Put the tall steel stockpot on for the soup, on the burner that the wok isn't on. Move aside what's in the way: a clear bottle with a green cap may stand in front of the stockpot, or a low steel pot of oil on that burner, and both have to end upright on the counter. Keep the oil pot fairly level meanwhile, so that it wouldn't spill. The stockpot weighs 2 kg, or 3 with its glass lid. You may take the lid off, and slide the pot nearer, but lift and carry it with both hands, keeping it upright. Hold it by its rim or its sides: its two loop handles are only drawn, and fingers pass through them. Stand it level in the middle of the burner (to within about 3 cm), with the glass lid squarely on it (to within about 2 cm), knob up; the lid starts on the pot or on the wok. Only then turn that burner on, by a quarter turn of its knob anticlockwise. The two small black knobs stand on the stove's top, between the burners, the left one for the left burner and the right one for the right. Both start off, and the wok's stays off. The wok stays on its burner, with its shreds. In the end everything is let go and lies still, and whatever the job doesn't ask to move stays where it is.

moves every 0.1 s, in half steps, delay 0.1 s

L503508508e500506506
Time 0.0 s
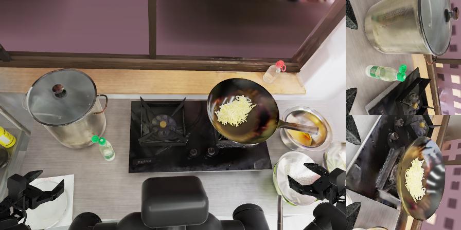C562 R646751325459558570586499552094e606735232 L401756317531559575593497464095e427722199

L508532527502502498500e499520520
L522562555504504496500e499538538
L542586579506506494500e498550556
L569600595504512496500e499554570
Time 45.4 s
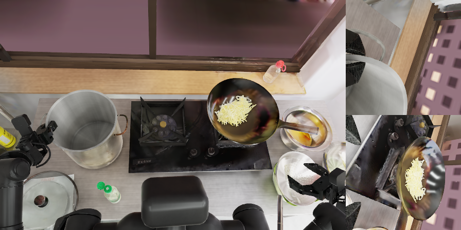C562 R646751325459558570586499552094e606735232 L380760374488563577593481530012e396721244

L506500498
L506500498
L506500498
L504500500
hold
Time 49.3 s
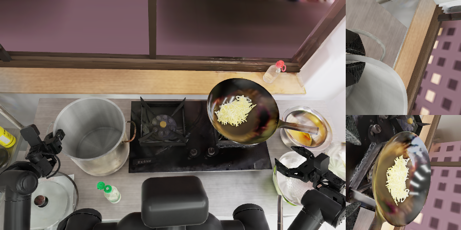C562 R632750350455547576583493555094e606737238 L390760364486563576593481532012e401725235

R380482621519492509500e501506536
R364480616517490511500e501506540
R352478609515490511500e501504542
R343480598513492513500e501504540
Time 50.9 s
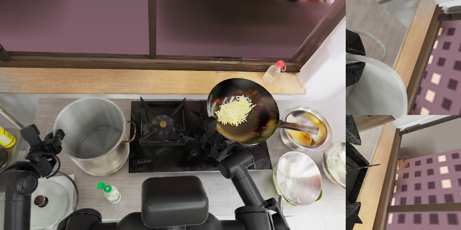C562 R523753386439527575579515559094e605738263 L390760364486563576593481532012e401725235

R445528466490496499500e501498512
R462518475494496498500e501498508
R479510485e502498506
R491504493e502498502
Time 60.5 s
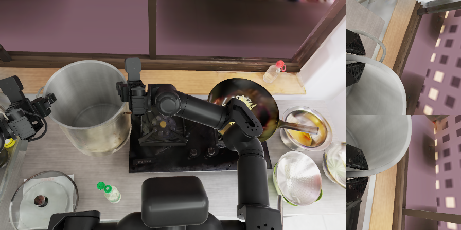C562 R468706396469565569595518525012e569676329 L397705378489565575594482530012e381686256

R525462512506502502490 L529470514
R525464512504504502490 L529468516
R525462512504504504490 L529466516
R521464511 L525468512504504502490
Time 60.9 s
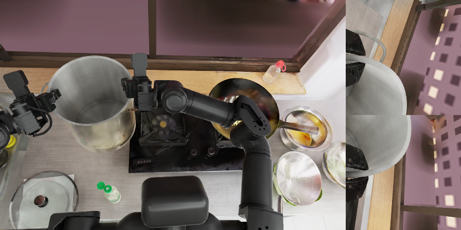C562 R474702398470565570595518524012e574671329 L403702380490565575594481529012e380677258

R521468509e524472496 L527472512504504500490
R525472508504502504490e526472496 L529476514
R529472510506504502490 L533480514504504500490
R529474510 L533482514504504502490
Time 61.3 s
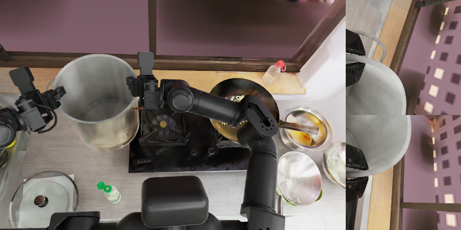C562 R478701398471565570596518523012e578669328 L407701382491565576594481527012e380670258

R529476508 L533482514
R525476508502504502490 L529482512504504500490
R523476506 L529482512504504500490
R527476508e526482494 L531480514
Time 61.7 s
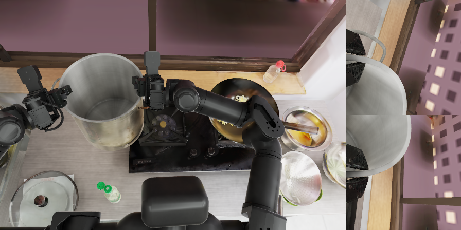C562 R484701399473565571596518521012e583669328 L413701384492565576595482526012e381662260

R529474508504504504490e529482492 L535480513504504500490
R529474508506504504490 L533478514506504500490
R529474510504504504490 L533478516506504500490
R525476510 L529478514506504500490
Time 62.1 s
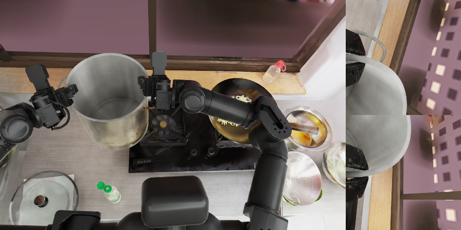C562 R489701399473565571596518520012e587668327 L418701385494565576595481524012e383657261

R525476508 L529478514506504502490
R529474510504504504490 L533476516506504502490
R531474510504504504490 L535476515
R529476510504504504490 L533478516504504500490
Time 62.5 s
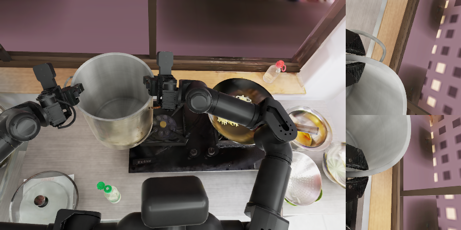C562 R495702400475565571597518518012e591668325 L424701387495565576596482522012e385652264

R529476510504504504490 L535478517504504500490
R525476508504504504490e521484490 L529478516506504500490
R525474508504504504490e521482490 L529476516506504500490
R529474510506504502490 L533476516506504500490
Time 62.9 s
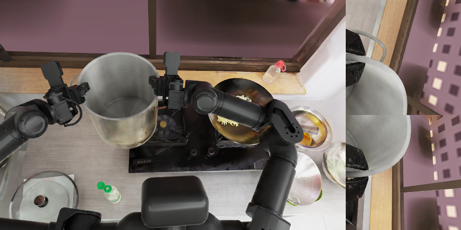C562 R500702400476565572597518516012e596668324 L429702389497566575596481520012e387647267

R531472512506504502490 L535474517506504502490
R531474512504504502490 L535476517506504500490
R531474510504504502490 L537476517506504500490
R527474510504504504490 L531476516506504500490
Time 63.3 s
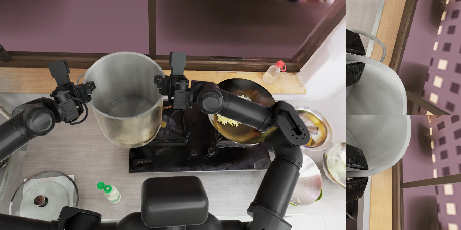C562 R505702401477565572597518515012e599667322 L433702390498566575596481519012e389644270

R527474510506504504490 L531476518506504500490
R529476510504504504490 L533476518506504500490
R531474510504504504490 L535476517506504500490
R531474512504504504490 L536474519506504500490
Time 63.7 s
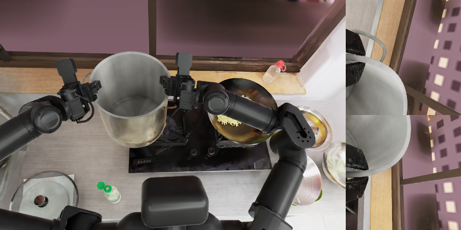C562 R511702401478565573598518513012e603667321 L439702392499566575597482517012e391641274

R531474512506504504490 L536474519506504500490
R525474510506504504490 L531476518508502499490
R527474510504504502490 L531476518508502499490
R529474510504504504490 L533476518506504500490
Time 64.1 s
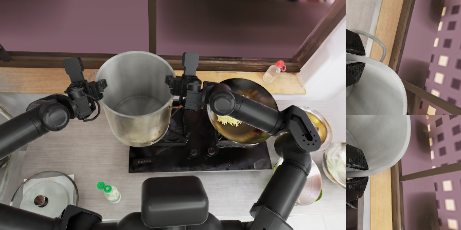C562 R516703402480565573598518511012e606668318 L444703393500565576597481516012e394639277

R531474510504504504490 L538474519506504500490
R531472512506504504490 L538472519506504500490
R531472512506504502490 L536474519506504500490
R525472510506504502490 L531474518506504500490
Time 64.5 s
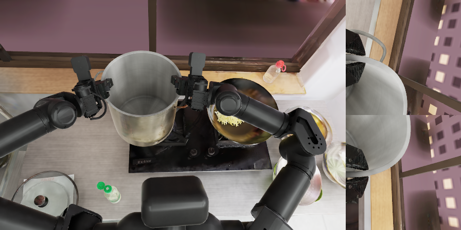C562 R522703402481565573598518510012e610668316 L450703395502566575597482514012e398637281

R525472510504504504490 L531474518508504499490
R529472512504504504490 L536474519508504499490
R533474512506504504490 L538474519506504500490
R533474510506504502490 L538476519506504500490
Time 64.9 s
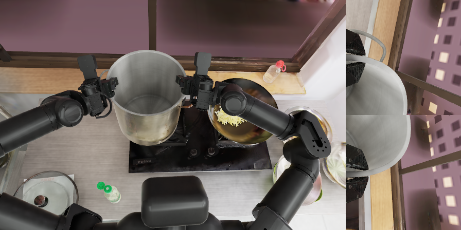C562 R528703403482565573598518508012e613668314 L455703397503566575598482512012e401635284

R531474510506504502490 L538476519506504500490
R527472510506504502490 L531474518506502500490
R527472510506504504490 L531474518508502499490
R527474510504504504490 L534474520508504497490
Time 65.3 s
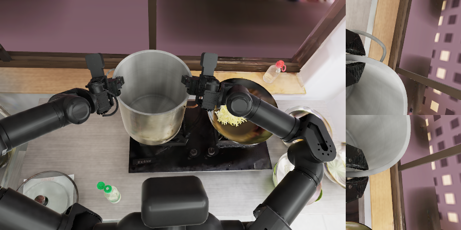C562 R533703403483565574598518506012e616668312 L460703399504565575598482511012e404634288

R527474510504504502490 L534476520506504498490
R527474510506504502490 L533476518506504500490
R525474512506504504490 L531474518506502500490
R523474510506502504490 L529474516506502500490
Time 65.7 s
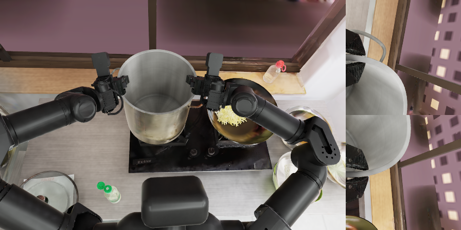C562 R537703404484565574598518505012e618668310 L465703400505566575598482509012e406633290

R521474509504502502490 L527476516506502500490
R515474509506502502490 L519474515506502500490
R509476509506502504490 L515478513508502497490
R507480510506502504490 L515482513508502497490
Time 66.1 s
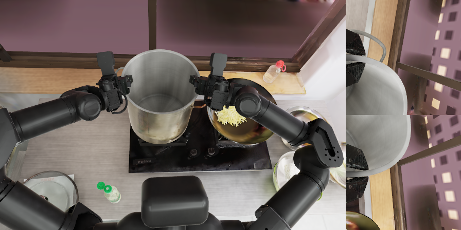C562 R540704404485565574598518505012e620669308 L468704401506565575598482508012e409632292

R509486507 L515486511506502500490
R509486507 L515486511
R507484510 L513484511506502500490
R507484510 L513484511506502498490
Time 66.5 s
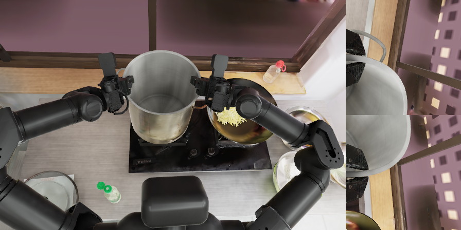C562 R541706404485565574598518504012e621669308 L469706401506566575598482508012e409633293

R507484508 L513482511506502498490
R507484508 L513482511506502500490
R507484510504504502490 L513482513508502499490
R507484510504504502490 L513482513508502499490
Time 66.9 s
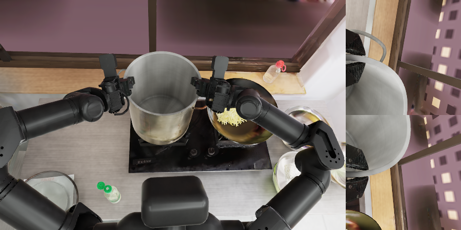C562 R542707404485565574598518504012e621670307 L470707402506565575598482508012e410633294

R507484510 L513484509
R507486508 L515486509
R509486507506502502490 L515484511
R509486507 L515484511
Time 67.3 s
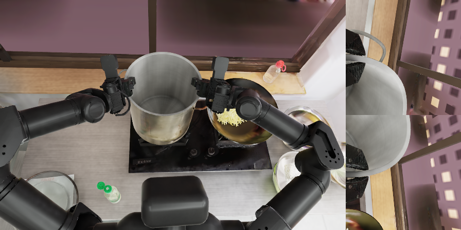C562 R543708404485565574598518504012e621670307 L470709402506565575598482508012e410634295

R507484510 L513482509
R505480510 L511480509506502500490
R503476510 L511476509506502500490
R503476508 L511476509506502500490
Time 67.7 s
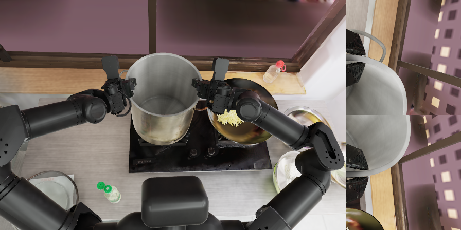C562 R543710404485565575598518504012e622671307 L471710402506565575598482507012e410634296

R503476508 L511476509506502500490
R503478508 L511476509506502500490
R502480506 L509480507
R500482506 L509480507
R500482506 L509480507
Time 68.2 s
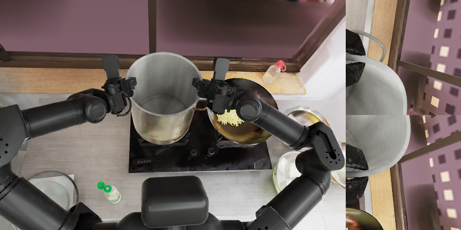C562 R544709405485564575598518503012e622671306 L471709403507565576598482507012e411634296

R500486504 L506486506
R500490504 L506488504
R500490504 L506488504
R502492504 L508492505
R504496506 L510494505
R504498506 L511496507
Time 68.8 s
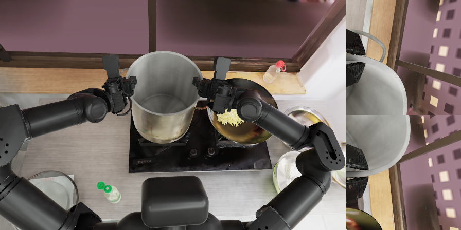C562 R544708405486564576598518503012e622671306 L471708403507564576598482507012e411634296

R504502506 L510498505
R504502506 L510500505
R504504504 L510500505
R502506502 L508502503
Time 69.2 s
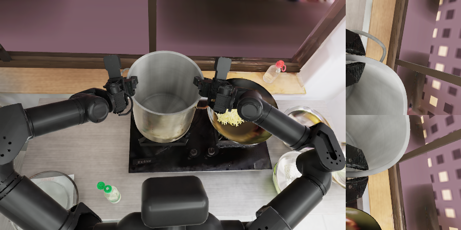C562 R545709406485563576598519503012e622671306 L472709404507564576598482507012e412634297

R502506502 L508502503
R502506502 L508502503
R500504502 L506500504
R500506502 L506500502
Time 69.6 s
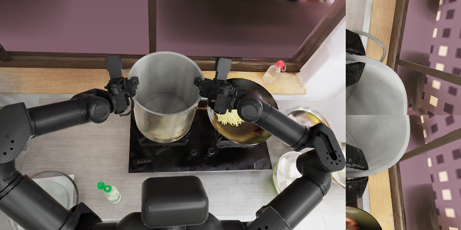C562 R546710406486563576598519503012e623672306 L473711404507564576598482507012e412635298

R498506502 L504502502
R498508500 L504504502
R500508500 L504502502
L504500502
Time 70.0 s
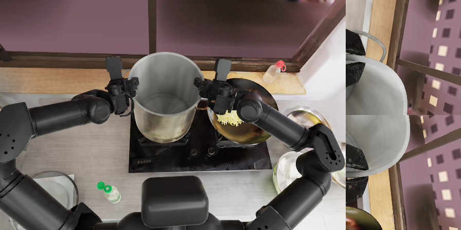C562 R546711406485563576598519503012e623672306 L473712404507564577598482507012e412635298

L504496502
L504494502
L504494502
L504494502
L504494502
L504496502
L504496502
R498502498 L504498500
R498506496 L504502498
R498510496 L504506498
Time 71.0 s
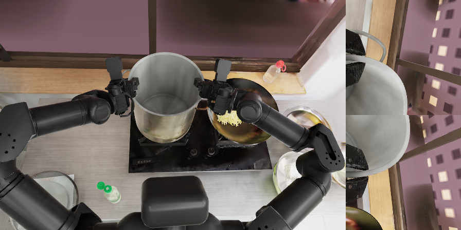C562 R546712406486563576598519503012e623672305 L473712404507564577598482507012e412635299

R498510496 L502506498
R498512496 L502510496
R500500500500500500490 L500500500
L500500500500500500490
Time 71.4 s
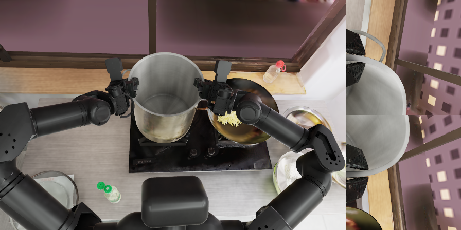C562 R546712406486562577598519503012e623673305 L473712405507563577598481506012e412636299

hold
hold
hold
hold
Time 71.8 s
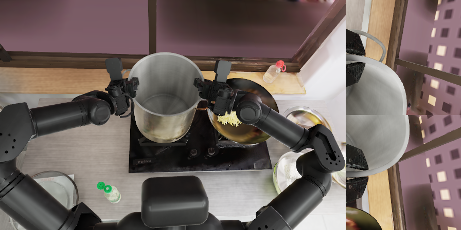C562 R546712406486562577598519503012e623673305 L473712405507563577598481506012e412636299

R500502500500500500540 L500500500500500500540
R500502500500500500540 L500500500500500500540
R500510496498500498540 L500502498500500500540
R502518494496500498539 L496508496498498500538
R500514494496498498527 L494512496498498502526
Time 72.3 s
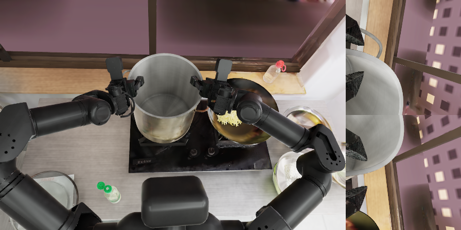C562 R546710407486561578598520503052e623672305 L474711405508562578598481505053e412636299

R500510496498500498517 L494510498498498500516
R502504500500500500507 L496508498498500500506
L496504498
hold
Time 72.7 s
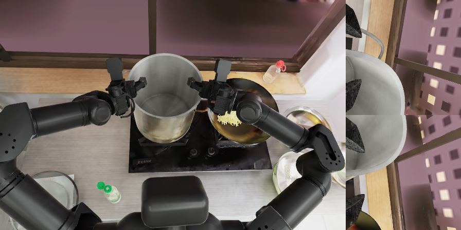C562 R545711407485562577598519503074e623672305 L474712405507562578598481506074e412635298

hold
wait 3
R510456499 L490456499
R522412498 L480410495
R548384495 L457386491
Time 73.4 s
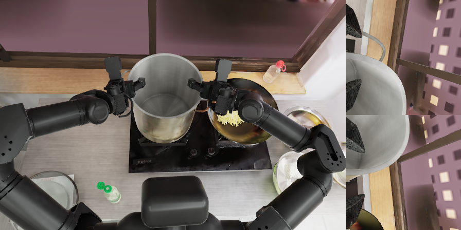C562 R547705405485564576598519504074e625670303 L471705403507564576598482506074e409634294

R567396483 L440398478
R582410474 L425414465
R586416468 L421422460
R588420466 L421424458
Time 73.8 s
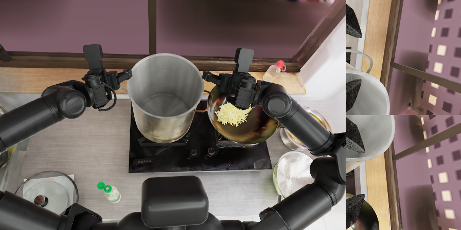C562 R561688399485563576598519504074e630664296 L457688397507563577598481506074e401632281

R588420466 L421426458
R555446484 L452450479
R522474500 L484476497
R500496500
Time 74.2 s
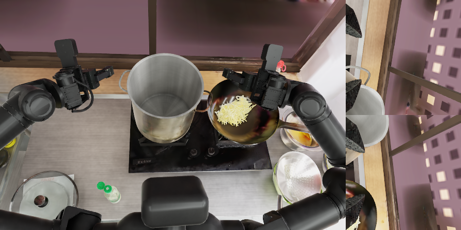C562 R572679395485562577598519503074e634662288 L448679391507562578598481506074e395634271

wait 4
L498504502e498502500
L490514507502500498500e490516501
L479528512504502496500e478534500
L471544514506504494500e470552498
L463562515505502492500e464570495
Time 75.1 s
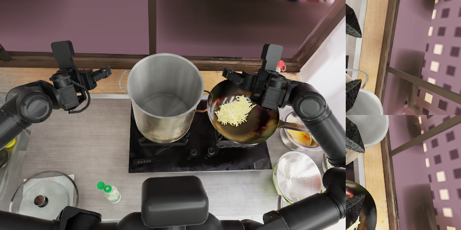C562 R572679395485562577598519503074e634662288 L444682393509560579598479505074e392639271

L457578513507502489500e459584491
L453586509509502489500e461596481
L446598500507500489500e464604471
L443608490507500489500e469610458
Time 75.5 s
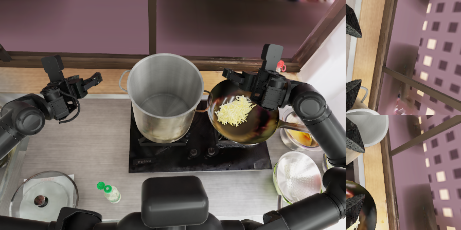C562 R572679395485562577598519503074e634662288 L433699396514553584596473501074e384659266

L440610480509498491500e476612446
L439614466510496493500e487610433
L441616454508496495500e496604422
L444616444506496498500e506596415
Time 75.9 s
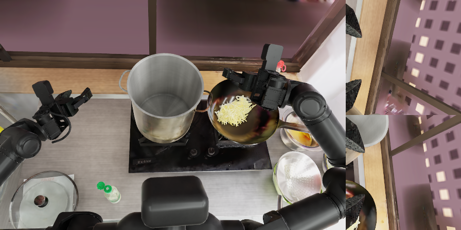C562 R572678395485562577598519503074e634662288 L421718392514546587596470500074e380678256

L451606437506494498500e516586413
L453598429506494502500e524572410
L459592427504494504500e530560412
L465580428500494504500e532548419
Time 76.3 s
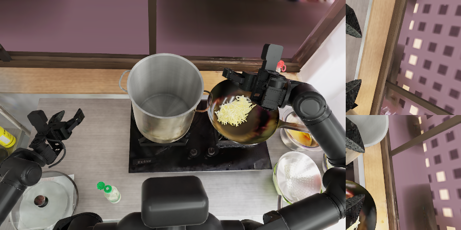C562 R572678395485562577598519503074e634662288 L409741378509541591596473503074e384696237

L473566434500496504500e531534430
L480552441500498504500e528524442
L485536455500498504500e523516456
L492518475e514508475
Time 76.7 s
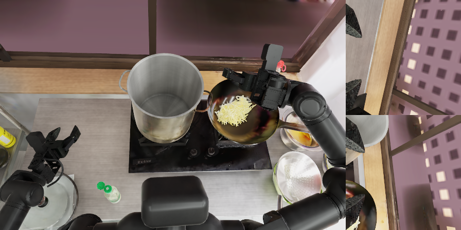C562 R572678395485562577598519503074e634662288 L404752367506542591597476504074e389702226

L497504492e505502492
hold
hold
hold
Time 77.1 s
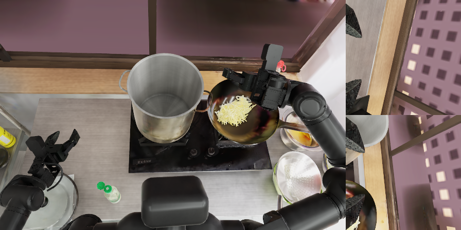C562 R572678395485562577598519503074e634662288 L404754365506542591597476505074e391703222

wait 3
L482506495502496500500e505504492
L430526475506488502500e518512473
L371562437508480505500e538522445
L337602384507476512500e557528426
L341632329501478518500e574526414
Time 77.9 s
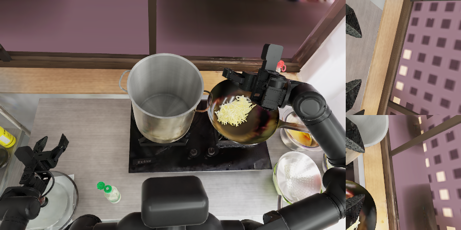C562 R572678395485562577598519503074e634662288 L386759357497535594597479511074e397706215

L378650282491486521500e584522412
L432654258481496519500e588512417
L483640263477502516500e585506430
L516612302479506510500e570500449
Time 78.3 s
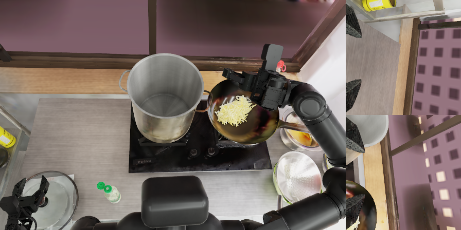C562 R572678395485562577598519503074e634662288 L367790309487540591599497515074e413710198

L523570372486504503500e544500471
L508530447494500500500e517500489
L503506490
hold
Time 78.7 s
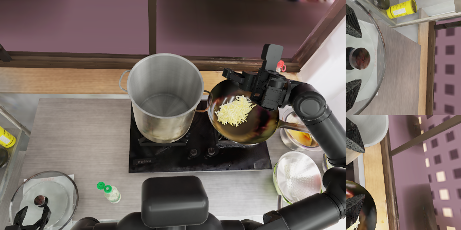C562 R572678395485562577598519503074e634662288 L369798293488545588599500514074e421710193

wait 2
L501506508
L499512514
L497516514
L497516512
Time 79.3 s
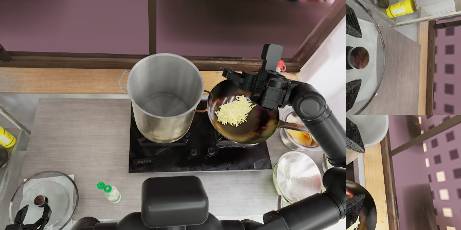C562 R572678395485562577598519503074e634662288 L369799294488545589599500513074e420711194

L499514510
L499512510
L497512510
L497510508
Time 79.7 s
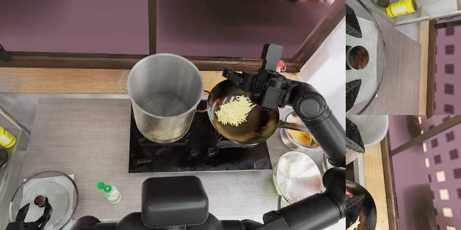C562 R572678395485562577598519503074e634662288 L369802296488545589599500513074e420713196

L499510508
L498510506
L498510506
L498510506
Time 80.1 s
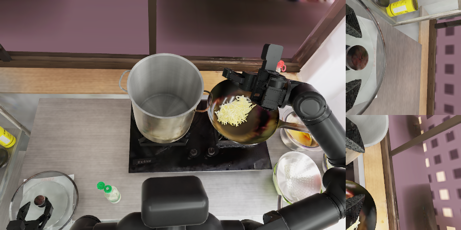C562 R572678395485562577598519503074e634662288 L369803298488545589599500513074e420715197

L498510506
L498508506
L498508506
L498510506
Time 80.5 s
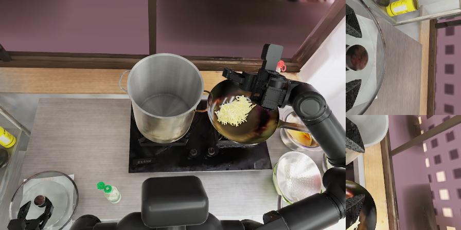C562 R572678395485562577598519503074e634662288 L369804299488545589599500513074e419716198

L498510506
L498510506
L498508506
L498504502
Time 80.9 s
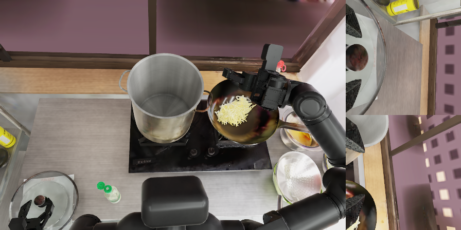C562 R572678395485562577598519503074e634662288 L369806301488545589599500513074e419717199

hold
hold
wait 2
L498502500500500500460
L500502500500500500460
